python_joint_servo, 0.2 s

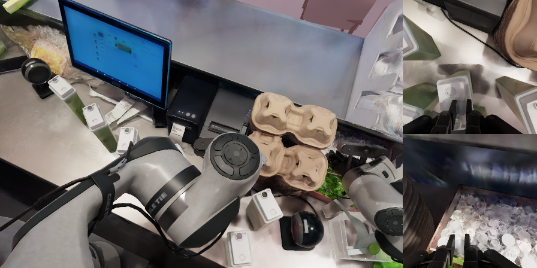R joints 109 -64 -116 -131 -147 152 86, 597 -223 67, 69 21 -69, 28 -96 -1, 17. L joints 2 -35 -49 -157 -28 131 -47, 285 58 211, 9 4 -99, 41 -91 0, 17. Camera 105 27 906, 41 18 -89, 41 -91 0
right.servo_j([1.910, -1.119, -2.028, -2.278, -2.573, 2.652, 1.499])
right.gripper.move(0.017)
left.servo_j([0.042, -0.615, -0.854, -2.739, -0.488, 2.291, -0.824])
left.gripper.move(0.017)

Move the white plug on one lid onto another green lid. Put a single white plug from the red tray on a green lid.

right.servo_j([1.926, -1.114, -2.035, -2.276, -2.557, 2.637, 1.495])
right.gripper.move(0.000)
left.servo_j([0.045, -0.618, -0.852, -2.736, -0.483, 2.281, -0.818])
left.gripper.move(0.000)
